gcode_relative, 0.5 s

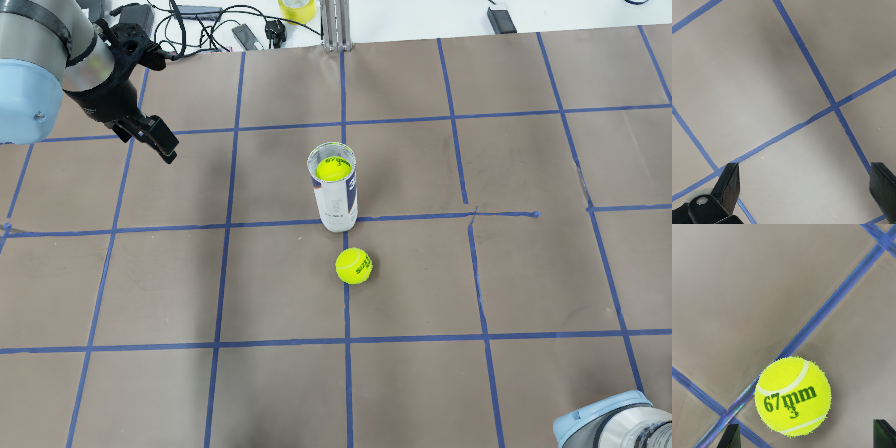R 238 -693 90, 0 0 -100, -68 73 0, 87. L 587 299 233, 0 -1 -100, -49 -87 0, 87. Camera 187 -29 799, 41 5 -91, -2 -100 -6

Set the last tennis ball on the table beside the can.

T1 G91 G1 X3.6 Y-2.3 Z-9.8 A0.0 B0.0 C0.0 S87.6
T2 G91 G1 X0.0 Y0.0 Z0.0 A0.0 B0.0 C0.0 S87.6
